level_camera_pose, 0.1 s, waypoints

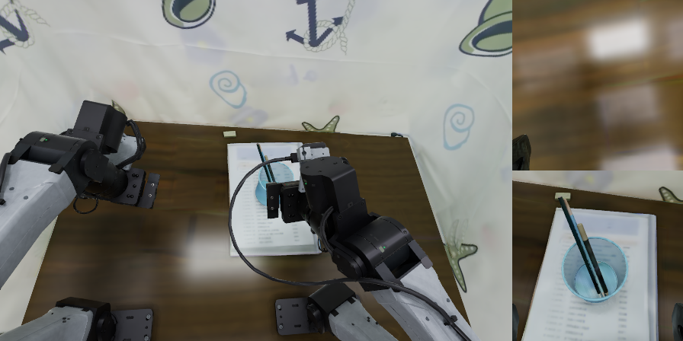R 135 501 244, -15 69 71, 98 0 20, 98. L -199 568 243, 3 97 25, 99 0 -11, 97. Camera 706, 10 87 47, 99 -12 0
R534625311485569571598500520098 L450642311503597525599500489097

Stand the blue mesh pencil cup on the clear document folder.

done
